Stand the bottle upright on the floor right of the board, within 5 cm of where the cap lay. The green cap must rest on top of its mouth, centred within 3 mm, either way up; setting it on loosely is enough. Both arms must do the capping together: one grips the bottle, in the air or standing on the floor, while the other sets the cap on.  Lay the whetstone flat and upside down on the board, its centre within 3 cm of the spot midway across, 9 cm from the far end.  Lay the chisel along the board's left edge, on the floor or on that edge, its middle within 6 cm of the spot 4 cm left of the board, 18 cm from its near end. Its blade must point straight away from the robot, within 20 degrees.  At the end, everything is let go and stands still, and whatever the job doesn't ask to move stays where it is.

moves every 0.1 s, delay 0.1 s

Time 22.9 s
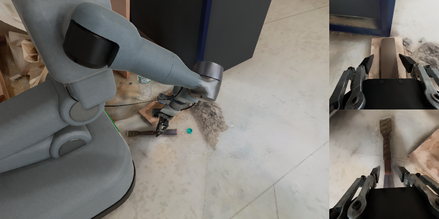C548 R486748426457589487500514599034e528615376 L527735507547576544568500427073e409642484

R498499502500499500467 L476490476500504499500
R498499501500499500482 L477492474500505499505
R497499501501499500482 L474492475501506499505
R497499501501500501481 L472494472501506499500
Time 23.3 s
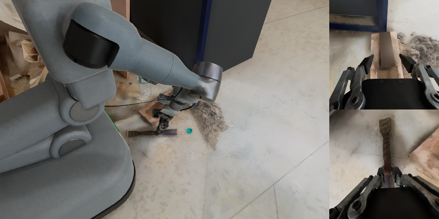C548 R486748427457590487499514599020e528615376 L518730499551575542563500423077e397641486

R498499500 L471494472500506499500
L471494472500506499500
L470495473501506499500e468496497
R498493501 L471495471501506499505e469496495
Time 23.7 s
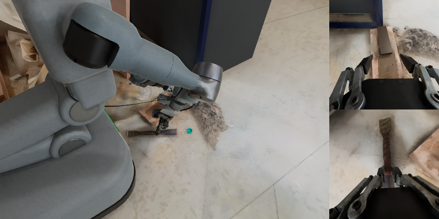C548 R486748427457589488499514599020e529615375 L508726489557572540557501418078e385639487

R498487500e503499491 L469495471500506500505
R499484501e504497489 L470494473500506499500
R499483501501502501490 L470494472500506499500
R498481499501503502490 L469495472500506499500
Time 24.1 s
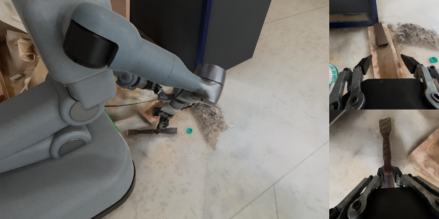C548 R486743426456589488501514599020e530613371 L497723479561570536550500414082e374636487

R500481499501504502490 L471495474501505499500
R501480498501507503490 L469495477501504499506e475491496
R501478496502510505490 L466494478501503499506
R502484496502508503490 L473497485
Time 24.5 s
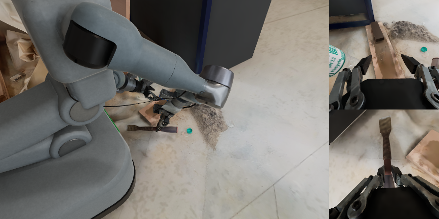C548 R487736424452587494511513599020e533610363 L486719471565568534545501411087e366632487

R502486495502511504490 L475497491501498499505
R501484494503515507490 L473493497502495497500
R506485488503518507490 L467497503502491498506
R504485488503518507490 L470496510502488498500
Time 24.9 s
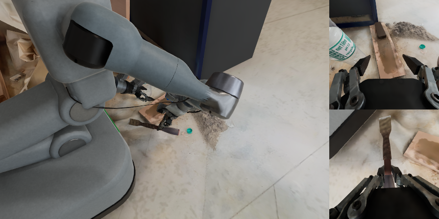C548 R490731421446584507530511595020e534607349 L476716471565564541552502415092e359630485

R502484490503518508490e493497456 L473496518503485497506
R503484490504518508490e490497457 L476495522503483496500e487503479
R503485490504517507490 L477497522502483497505e488504478
R502486491503515506490 L478499520502485498500
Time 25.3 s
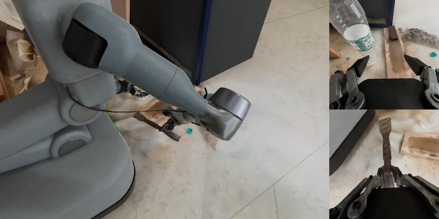C548 R492725416442577526553511584020e532605333 L467712479557558557570501429098e355630480

R500489495502511505490 L484500515502490499500
R500491497502508504490 L486501512501492499500
R500491498502507504490 L488500511501492499500
R500492497502507503490 L489501509501493499500e493502484
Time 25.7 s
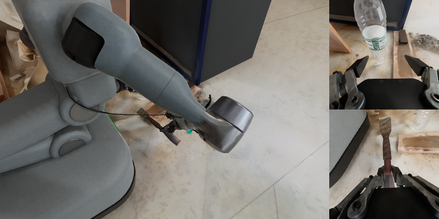C548 R493722414442573535563513576020e530602324 L462711485551555566579500439099e352631475

R500494498502506503490 L491501506501495499500e492502483
R498495500501503502490 L491503504501496500500
R499496500501502501490 L493502503500497501500
R500495500501503502490 L494502504500497500500
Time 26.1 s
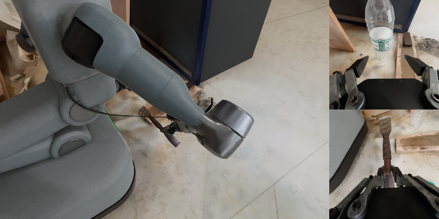C548 R494721413443572540568514572020e529601321 L460711487548554570583500444099e351632471

R499495499501504502490 L493501505501496500500e494501487
R499496499501504502490 L492501505501496500500e493501484
R499496500501503502490 L492503503500497500500
R499497501 L495503502
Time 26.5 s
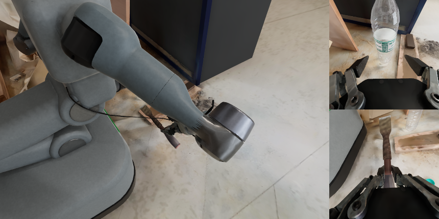C548 R494720411443570543571515569020e528600319 L459710489545552572585499448099e350632468

R499497502 L497503500
R499498502 L497503499
R499498502 L497503499
R499498502 L498503499
R498498502 L498503499
R498498502 L498502499
R499498502 L499502499
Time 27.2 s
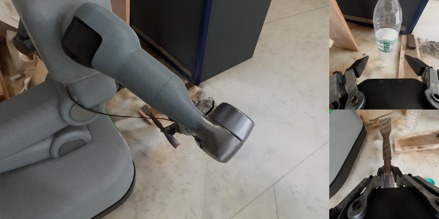C548 R494719412443570544571515569020e528600318 L458711489545553572585499448099e350632467

R499498502 L499502499
R499498502 L499502499
R499498501
R499499501
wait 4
R498500506499504501490 L504504506
R497501511499507503490 L509508512
R495502516498510505490 L514512520
R495504519497512505490 L516514523
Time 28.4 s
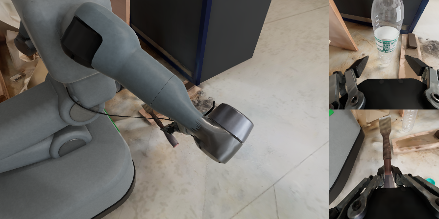C548 R494720415445568548577519561020e528602319 L461714493545553572585499448099e352633468

R496505522496515506490 L517515526e513509499
R494505525496516507490 L517516527e514509498
R492505526496517507490 L513514525
R493505526496517507490 L511512522
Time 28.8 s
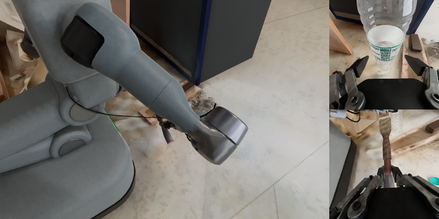C548 R493722425451567556587530540020e526606320 L467720503545553572585499448099e356636468

R492504525496517508490 L509508515
R492503527497517508490e488518501 L507506512
R492503526497517507490e486519501 L503503507500500500460
R491504527496517507490 L501501503500499500460
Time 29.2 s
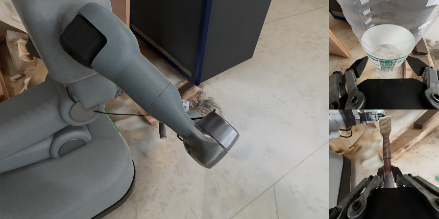C548 R491724435460566564590541514020e522613321 L470722507545553572585499448091e359638469

R491503527496516508490 L500500501500500500460
R491502528497516508490 L500500500500500500460
R492503527497517507490 L500500500500500500460
R491504526496517507490 L500500500500500500460
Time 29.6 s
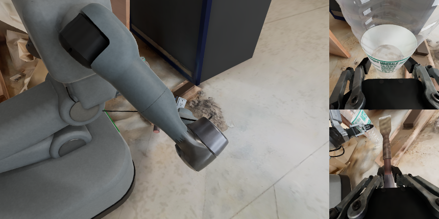C548 R490726446471566569586550489020e517620323 L470722507544553572585499448077e359638470

R490503527496517508490 L501493501
R491502528497517508490e479523508 L502487501
R491502528497517508490e477524509 L507477502
R491503527496517508490 L513471503
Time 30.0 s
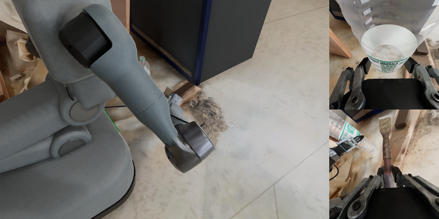C548 R487728456482568571574557464020e510628327 L470720507544554572585501448077e359637470

R491502528497516507490 L518465504
R491502530497515506490 L521462505
R494502519498509504490 L516472505e502501499
R493503520499506503490 L517472505e503503498
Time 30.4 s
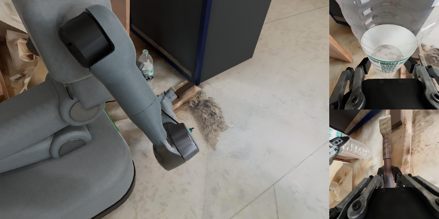C548 R484729466489570570561561449020e502636333 L476709508544553572585500448077e360637472

R494507525499508503490 L518470504
R490504526500506503490e481516520 L520469504
R489505527499504501490e481515522 L522468505
R492510529498504500490 L521469504
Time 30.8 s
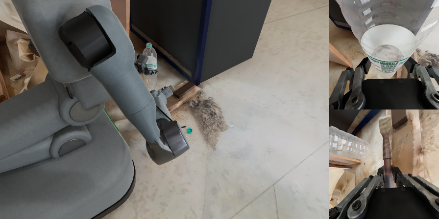C548 R483733474494572569554561442020e496641341 L481700509543554572585501448077e362638471

R488507533 L523467505
R489511531500501500490 L523466506e513509492
R492516528 L522468505e513510489
R491515525 L519470504
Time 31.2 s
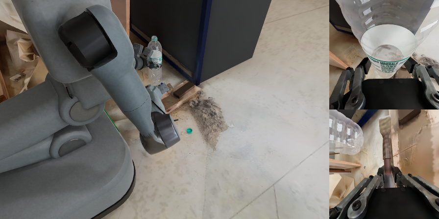C548 R478737487496572569552561440020e491645351 L489690509544554572585501448077e367641471

R493514518500500499490 L516474505
R496513513 L515477505
R494511510 L513479504e510507489
R496508510 L511481504e508507486
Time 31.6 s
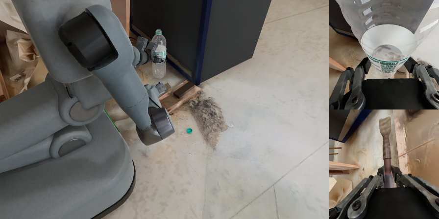C548 R476742493496572569552561439020e488647359 L494683511544554572585501448077e370643469

R498503507 L506488502
R498503504 L505489503
R497504503 L506488503
R497504503 L507487503e506504490
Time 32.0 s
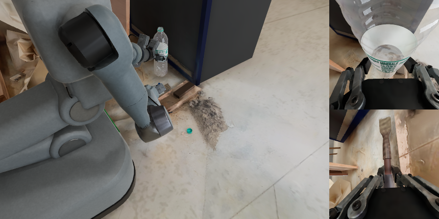C548 R476744494497572569552560439020e487647362 L495681511544554572585501448077e372645465

R497503504e505498507 L506487503e506505488
R497504504e506498508 L505488502
R497503504 L505488503
R497502503 L505489503
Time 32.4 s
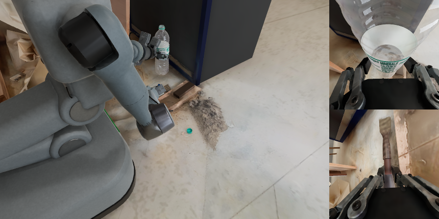C548 R476747494497572569552560439020e488646364 L497679511544554572585500448077e374646463

R497500502 L504491503
R497498503 L502493502e502502496
R497497503 L502494502
R497497503 L501494502
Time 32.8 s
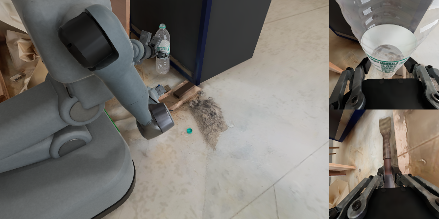C548 R476747494497572569552560439020e488646364 L497678511544554572585500448077e374646462

R496497503 L501494502
R496497503 L502494502
R497497503 L502494502
R497497503 L502494502
R497497503 L502494502
R497498502 L502494502
R498499502 L502495501
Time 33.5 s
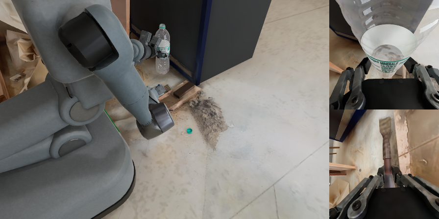C548 R476747494497572569552560440020e488646364 L497678511544554572585500448077e374646462

R498499501 L501496501
hold
hold
hold
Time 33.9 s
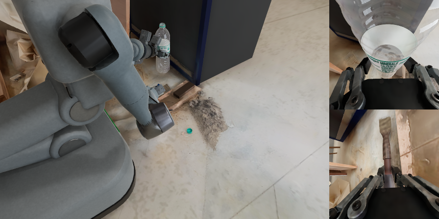C548 R475746495496572570552561440020e488646365 L498676512544553572585500448077e375646462

hold
R500501500500500499514
R500500500500500499514
R500500500499500500512
R500502498
R502496491
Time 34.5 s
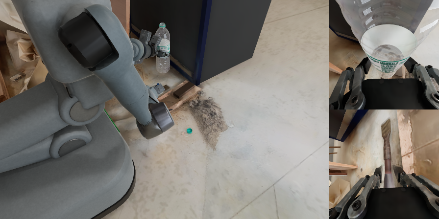C548 R475746496496572570553560440032e489646363 L498676512544553572585500448077e375646462

R503490485
R507486475500500497500
R511483470501500495500
R513483468502499493500
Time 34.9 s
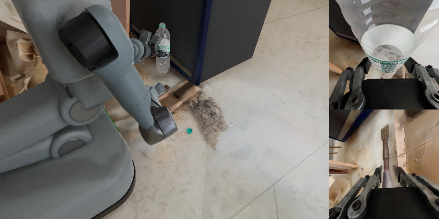C548 R478740488499571570555559441032e492645355 L498676512544553572585500448077e375646462

R513484469502499492500
R513487471501499492500
R515489470501498492500
R518489470502498490500
